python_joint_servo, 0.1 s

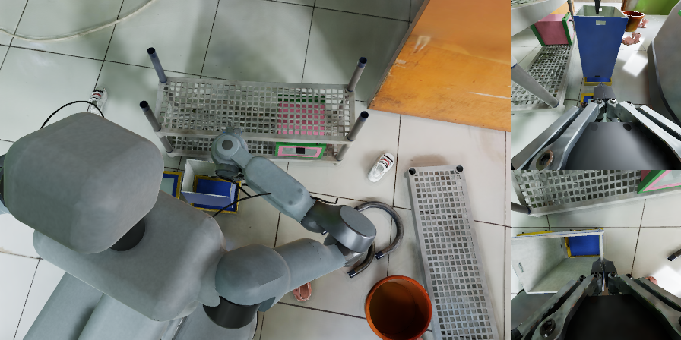R joints -17 61 -52 110 135 -32 86, 288 -18 221, 1 2 -100, 35 -93 -2, 4. L joints 105 -39 -27 -88 -18 -30 48, 188 237 170, 31 -81 -50, -93 -36 0, 0. Camera 1 -248 1521, 26 13 -96, 46 -89 0
right.servo_j([-0.304, 1.070, -0.909, 1.917, 2.363, -0.559, 1.497])
right.gripper.move(0.004)
left.servo_j([1.832, -0.676, -0.477, -1.541, -0.307, -0.520, 0.834])
left.gripper.move(0.000)

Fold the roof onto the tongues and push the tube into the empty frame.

right.servo_j([-0.303, 1.075, -0.941, 1.875, 2.334, -0.566, 1.461])
right.gripper.move(0.000)
left.servo_j([1.834, -0.700, -0.502, -1.543, -0.295, -0.513, 0.859])
